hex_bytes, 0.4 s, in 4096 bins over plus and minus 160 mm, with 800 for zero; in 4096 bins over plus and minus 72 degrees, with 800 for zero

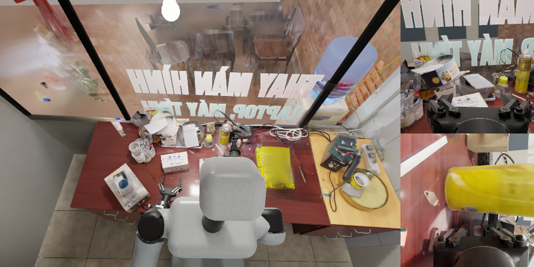R 225 1411 832, 7 32 94, -2 -95 32, 22. L -182 1184 420, 17 26 95, 98 1 -18, 89. Camera 1423, -2 86 52, 100 2 0

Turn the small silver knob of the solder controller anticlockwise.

8008B8823800800800C58800800800800800800000
